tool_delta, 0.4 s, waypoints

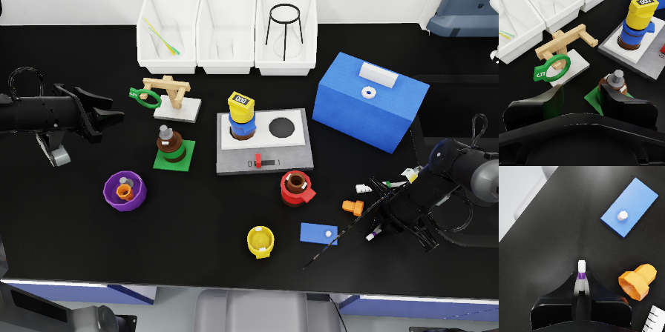R 234 674 216, -32 93 -20, -54 -1 84, 7. L -304 531 430, 60 61 51, 65 0 -76, 41. Camera 697, -4 87 48, 100 4 0

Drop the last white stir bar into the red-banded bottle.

R504499486500499500493 L501500500501500500501
